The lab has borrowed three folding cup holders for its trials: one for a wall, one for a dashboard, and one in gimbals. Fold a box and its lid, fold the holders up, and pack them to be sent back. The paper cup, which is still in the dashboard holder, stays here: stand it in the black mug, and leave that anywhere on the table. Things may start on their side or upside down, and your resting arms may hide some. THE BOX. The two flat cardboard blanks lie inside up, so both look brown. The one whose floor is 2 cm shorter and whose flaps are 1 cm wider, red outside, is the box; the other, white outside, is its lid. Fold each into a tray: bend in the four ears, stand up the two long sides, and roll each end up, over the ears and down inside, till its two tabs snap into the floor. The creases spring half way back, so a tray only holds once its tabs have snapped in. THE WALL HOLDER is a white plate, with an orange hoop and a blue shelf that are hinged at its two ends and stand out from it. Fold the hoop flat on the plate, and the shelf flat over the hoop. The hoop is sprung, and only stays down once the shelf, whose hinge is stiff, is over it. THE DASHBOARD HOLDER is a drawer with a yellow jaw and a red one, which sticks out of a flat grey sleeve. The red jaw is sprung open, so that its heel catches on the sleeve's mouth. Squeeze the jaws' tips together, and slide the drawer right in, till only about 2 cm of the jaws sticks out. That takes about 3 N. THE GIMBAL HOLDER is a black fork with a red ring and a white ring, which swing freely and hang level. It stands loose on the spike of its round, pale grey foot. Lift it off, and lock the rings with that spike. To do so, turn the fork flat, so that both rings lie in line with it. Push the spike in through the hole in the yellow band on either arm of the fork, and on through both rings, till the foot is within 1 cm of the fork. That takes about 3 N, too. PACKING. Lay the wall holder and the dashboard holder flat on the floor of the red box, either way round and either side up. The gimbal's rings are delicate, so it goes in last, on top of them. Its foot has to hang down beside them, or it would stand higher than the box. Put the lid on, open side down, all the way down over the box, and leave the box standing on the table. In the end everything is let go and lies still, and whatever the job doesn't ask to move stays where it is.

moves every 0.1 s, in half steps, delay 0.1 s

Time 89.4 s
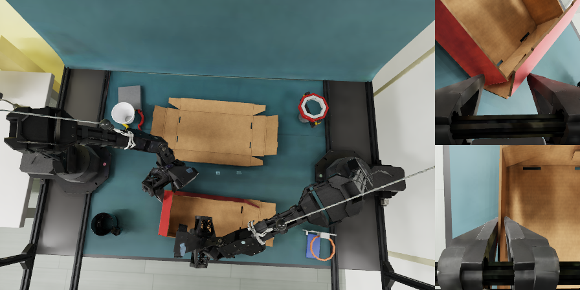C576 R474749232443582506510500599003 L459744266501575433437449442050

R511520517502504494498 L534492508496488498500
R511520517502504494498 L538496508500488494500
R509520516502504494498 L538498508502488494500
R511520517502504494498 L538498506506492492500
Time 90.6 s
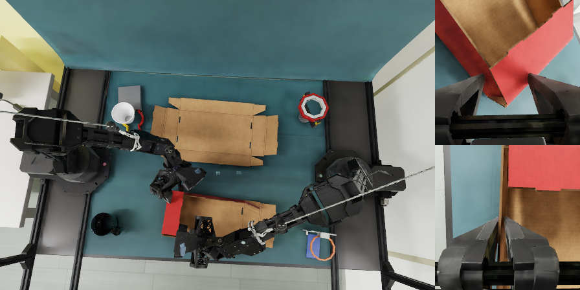C576 R474749232443582506510500600003 L465744265504577437439452437051

R511522517502506494498 L528504509504494492500
R511520517502504494498 L528502509504494492500
R509520520502504494498 L528504509504494492500
R509520520502504494498 L529504511504492494500
R509520520502506494498 L526504509504494492500
R511520517502504494498 L526504509504494492500
R509520520502504494498 L529504511504492492500
R509520520502506494498 L526504509504494494500
R509520520502506494498 L526504509504494494500
R509520520502504494498 L526504509504494494500
R509520520502504494498 L528504509504494492500
R509520520502504494498 L528504509504494492500
R509520520502506494498 L535504512511480489500
R509520520502506494498 L541504516519466485500
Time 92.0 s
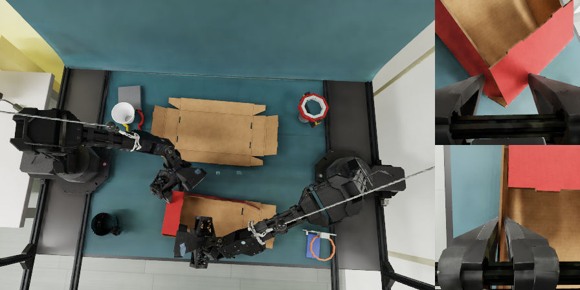C576 R474749232443582505510500599003 L465744265505578437439453436051

R509520520502504494498 L537504522523458483509
R509520520502504494498 L525504529523456485509
R509520520502504494498 L511504527518458491506
R509520520502504494498 L503504526514458493500
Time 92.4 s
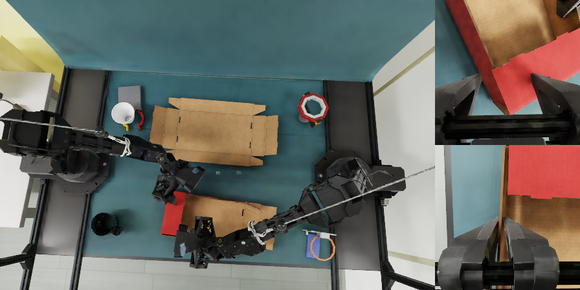C576 R474749231443582505511501599003 L470744266523583449453464419059

R509520520502504494498 L499506526510458498500
R509520520502504494498 L499504524508458498500
R509520520502504494498 L499506524508458500500
R509520520502504494498 L499506524508458498500
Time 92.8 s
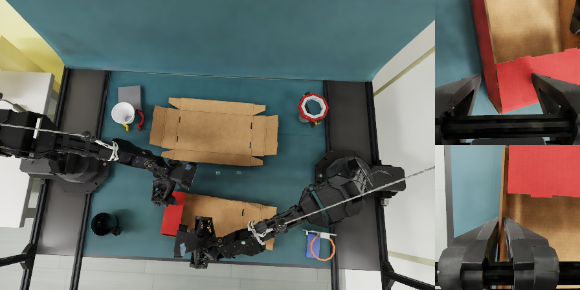C576 R474749231443582505511501599003 L468744267534585459475466409060

R507514516502504494514 L497506522508458500500
R505508512502504494506 L497506520508458502500
R500494506502504496507 L499498518506458500500
R490462491 L499496518506458500500
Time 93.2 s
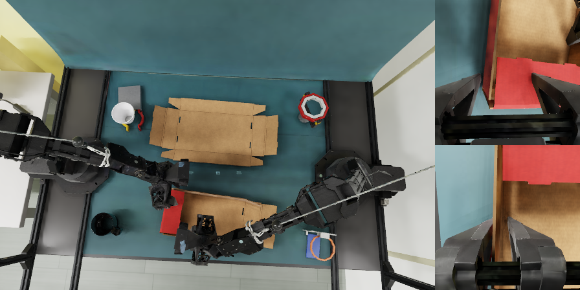C576 R476755234449585508513499599010 L466745267540587471503468405060

R485448489498500506508 L501494518506460498500
R485436489498498506506 L501494516508462498500
R486442491498498508500 L503494514506462500500
R486444491496498508500 L503494512504464500500
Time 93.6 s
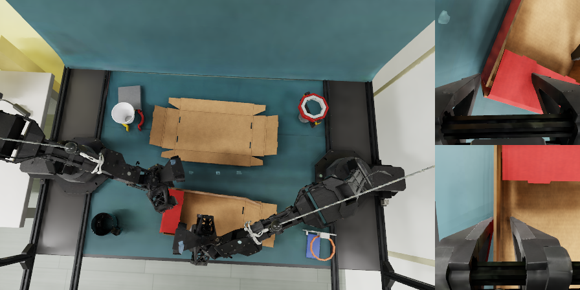C576 R476754234451587509513497599017 L464745268542589484531469410060

R485448489497500510500 L502494510504464500500
R487448489497500510500 L506494508502462500500
R486448491497498510500 L506492508502464500500
R485448489497498510500 L508492506502462500500
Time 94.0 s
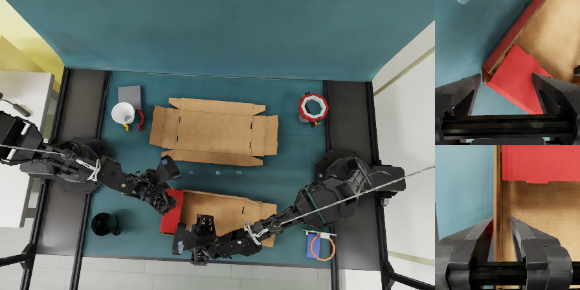C576 R476754234451587510513496599017 L461746268542591495554471421060

R485448489497500510500 L512492503500462500500
R485448489497500510500 L514494501498464498500
R485448489497498510500 L514494499498464496500
R487450489497498510500 L514494499498464496500
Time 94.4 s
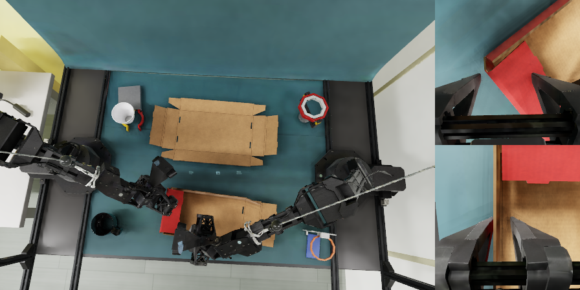C576 R476754234451587510514496599017 L460745267540592504572471437060

R487450489495498510500 L514494497498464496500
R487450489495498510500 L514494497496464498500
R488452491497498510500 L516496501498476498500
R490450491497498510500 L518494505500490496500
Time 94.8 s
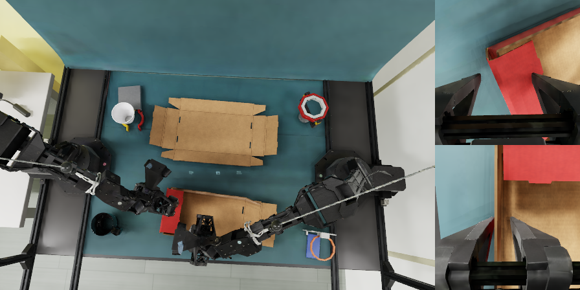C576 R476754234451587509513497599017 L459745265538592510585470456060

R488450493497498510500 L516496507
R490452493496500508500 L516496507
R490452493496500508500 L516496507
R490450491497498510500 L516496507
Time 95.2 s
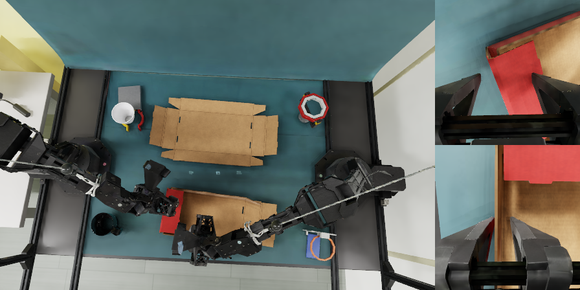C576 R476754234451587509513497599017 L460745265538592511586470458060

R488450493497498510500 L516496507
R488450493497498510500 L516496507
R490452493496498508500 L516496507
R490452491498498508500 L516496507
R490452493498500510500 L516496507
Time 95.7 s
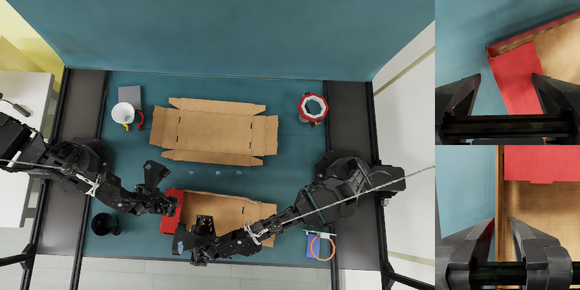C576 R476754233451587509513497599017 L460745265538592511585470457060

R488450493497500510500 L514496507
R488450491497498510500 L510498507
R489450489497498510500 L506498506
R488450491497498510500 L504498506
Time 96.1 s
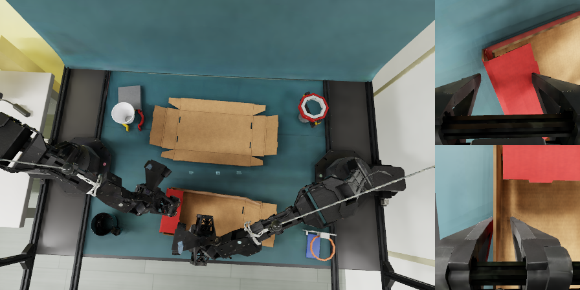C576 R476754234451586510513497599017 L461745265539591511585469457060

R490452491496498508500 L504500506
R490450491497498510500 L504498506
R488450491497500510500 L504500506
R488450491497500510500 L504500506
R490450491497498510500 L504500506
R490450491496498508500 L504500506
R488452491496498508500 L504498506
R488450491497500510500 L504498504
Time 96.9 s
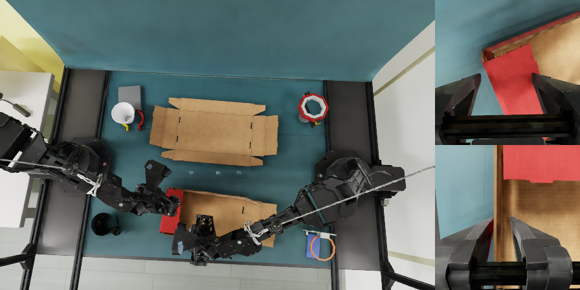C576 R476754234451587510513497599017 L461745265539591511585469457060

R488450491497500510500 L502500504
R488450491497498510500
R500500500500500500500 L500500500
R500500500
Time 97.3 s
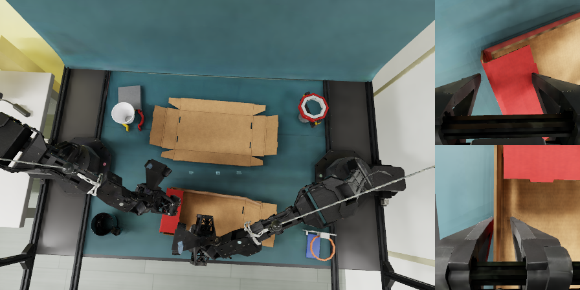C576 R476754234451587510513496599017 L461745265539591511585469458060

R498490496
R496478496
R496478496
R496478496 L494500500
R496478496 L488498503
R496478496 L490498498494490496495
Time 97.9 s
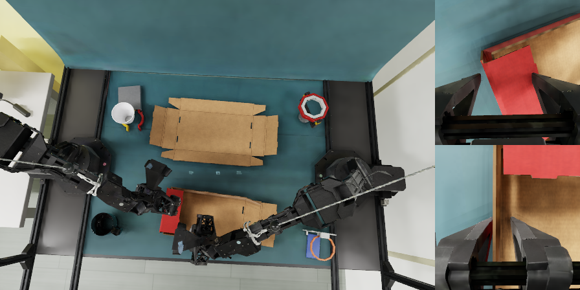C576 R477756234452587510513496599018 L461745265539591511585469458060

R496478496 L490500497486480493500
R496478496 L492504492482474491494
R496478494 L492504490482474491500
R496480496 L494502490484474491494
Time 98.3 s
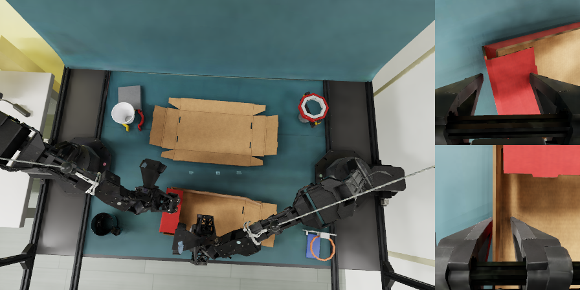C576 R477756234452587510513496599018 L461745265542590509589461474054

R496478496 L494504490484474491495
R496478496 L498506494492484492492
R496478494 L502506496500494492494
R496478496 L504508498506500494490
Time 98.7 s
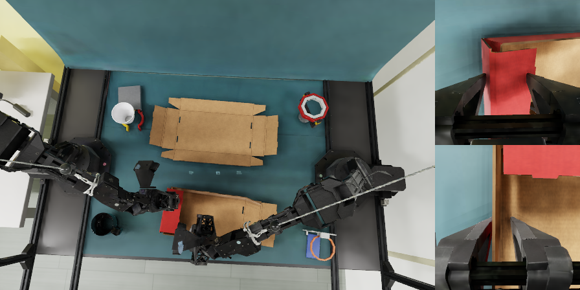C576 R477756234452587510513496599018 L462745263546588508589454492046

R496478496 L506510498508502494493
R496478496 L502514498508502502494
R496478496 L498520498508500508500
R496480496 L498520498506500510495
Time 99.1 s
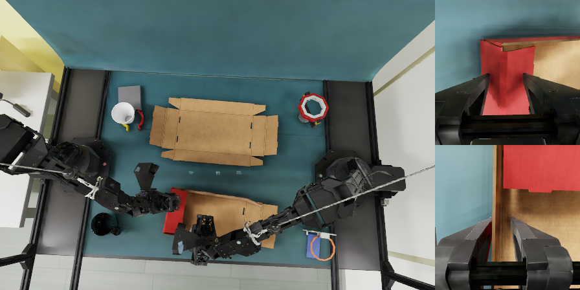C576 R477756234452587510513496599018 L463746263548587512588453491038

R496478496 L496520498506500510500
R496478496 L494518500507500518491
R496478496 L490516500507500526492
R496478496 L488516499505498530489
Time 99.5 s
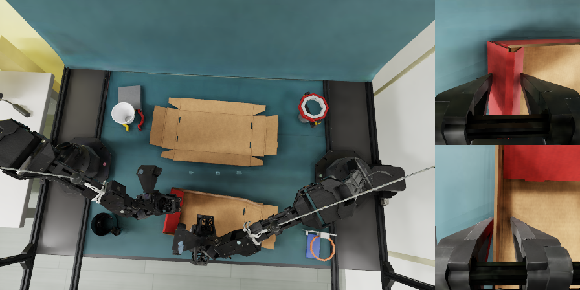C576 R477756234452587510513496599018 L462750263540590516591461489030

R496480496 L488516501506496532493
R496480496 L486512501506496536486
R496480496 L484508503504498538489
R496480496 L482506503502498540488
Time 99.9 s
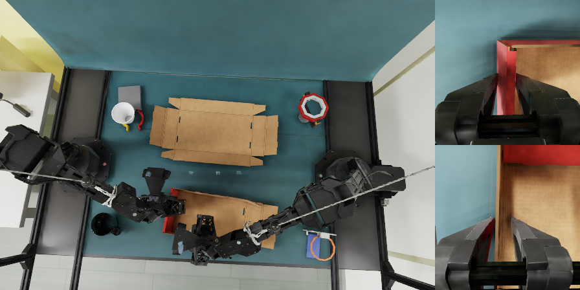C576 R477756234452587510513496599018 L461752263522596520597480487016

R496480498 L482506503502496542492
R496482498 L484504501501496528490
R496482498 L486504503501496514493
R496482498 L490502502500496506493
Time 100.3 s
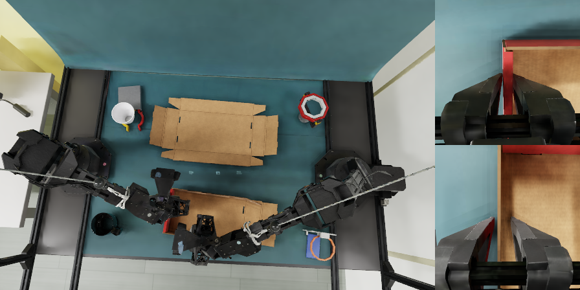C576 R477756234452587510513496599018 L459752263504598521599499487008

R496482496 L492504502500498504493
R496482496 L492502502
R496482496 L492504502
R496482496 L492504502
R496482496 L492502502
R496484498 L492504502
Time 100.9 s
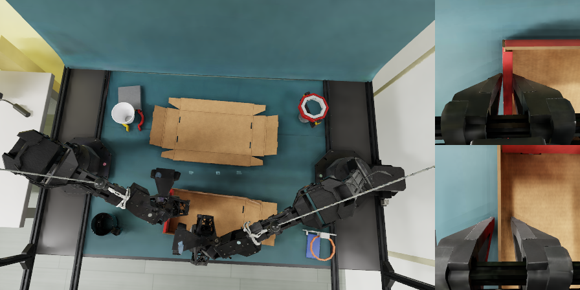C576 R477756234452587510513496599018 L459752263503598521599499488008

R496486498 L492504502
R496490498 L492502502
R498496500 L492502502
R498496500 L492502502
